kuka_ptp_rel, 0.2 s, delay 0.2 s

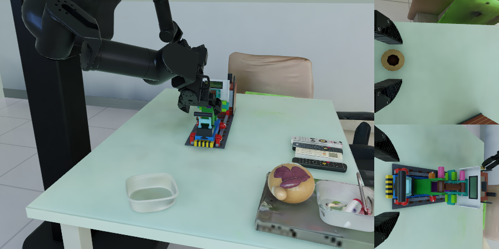R joints -43 -50 69 -97 -27 12 46, 385 -43 167, -5 76 -64, 100 6 0, 84. L joints -27 85 -108 -66 95 -25 -21, 197 655 45, 49 -5 -87, -10 -99 0, 61. Camera 648 -1114 556, -26 89 -37, 96 28 0

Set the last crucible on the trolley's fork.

R: GRIP(84.7)
L: PTP_REL {A1 0.45, A2 -0.26, A3 -0.02, A4 0.54, A5 0.61, A6 -0.70, A7 -0.49}
L: GRIP(9.5)
